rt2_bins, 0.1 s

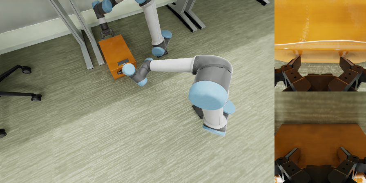R 505 -679 115, 1 52 -86, -100 1 -1, 85. L 508 -263 106, 0 -58 -82, -100 0 0, 85. Camera 596 204 797, -14 -29 -94, -90 44 0

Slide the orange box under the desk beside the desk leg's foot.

0 128 123 128 128 128 128 0 128 123 128 127 128 128 0
